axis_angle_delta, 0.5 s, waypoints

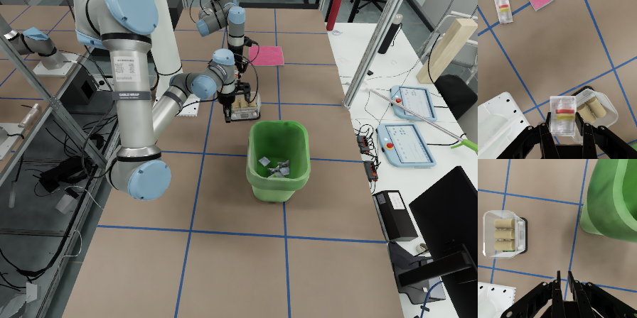R 327 -343 205, 0 0 -100, 14 -99 0, 20. L 338 9 180, -5 -9 -100, 88 -47 0, 54. Camera 425 -1125 1021, -4 57 -82, 100 5 -1

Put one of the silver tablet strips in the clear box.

right rotation: -0.68 0.52 0.52 0.1; gripper: 2.0
left position: 5.4 -6.6 -3.8; rotation: 0.00 0.00 1.00 22.5; gripper: 5.4
